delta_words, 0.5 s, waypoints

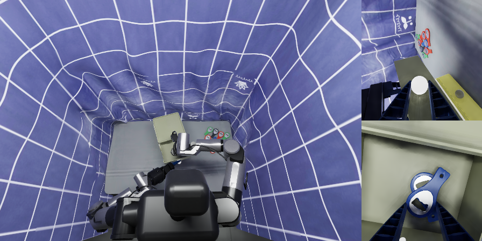R 11 1183 361, -9 98 17, 87 -1 49, 48. L 6 1175 286, 75 38 54, -38 92 -11, 27. Camera 1351, 2 89 46, 100 -2 0

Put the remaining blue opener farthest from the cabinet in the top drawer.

R left 1 tipaway 0 open 15 L tipaway 0 close 27
